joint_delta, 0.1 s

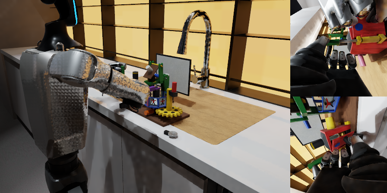R joints -64 -14 77 -13 -84 13 58, 285 95 64, 60 -23 -76, -40 -91 -5, 14, tips -4 -81 140, -3 -111 141, 3 -82 91, 19 -84 92, 32 -91 85. L joints -10 62 -20 -1 -55 -19 -17, 320 130 163, 2 -96 27, 100 2 0, 12, tips -1 89 135, -1 117 137, 6 89 85, 19 95 85, 32 100 78. Camera -221 -670 378, 60 73 -33, 77 -64 0

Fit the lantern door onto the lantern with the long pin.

R500500500500500500500486t500500500 L497485493525514484485488t500500500i500500500m500500500r500500500
